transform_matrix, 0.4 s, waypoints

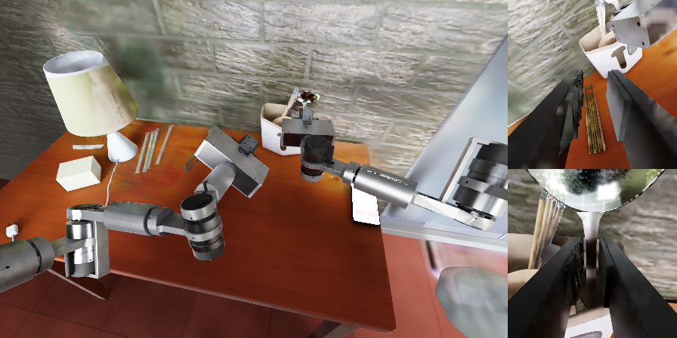R 841 -71 156, 99 2 -15, 2 -100 0, 15. L 630 81 200, 91 -12 -40, -32 -81 -49, 22. Base. Head 6 48. Camera 174 4 621, 66 9 -74, 11 -99 -2
right matrix: 0.154 0.016 0.988 0.841 0.002 -1.000 0.016 -0.071 0.988 0.000 -0.154 0.156; gripper: 0.015
left matrix: 0.264 -0.322 0.909 0.630 -0.573 -0.811 -0.120 0.081 0.776 -0.489 -0.399 0.200; gripper: 0.022
base: 0.000 0.000 0.000
head: 0.104 0.836

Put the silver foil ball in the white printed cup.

right matrix: 0.154 0.012 0.988 0.840 0.002 -1.000 0.012 -0.069 0.988 0.000 -0.154 0.158; gripper: 0.000
left matrix: 0.261 -0.327 0.908 0.630 -0.578 -0.807 -0.124 0.081 0.773 -0.492 -0.400 0.200; gripper: 0.021
head: 0.102 0.836
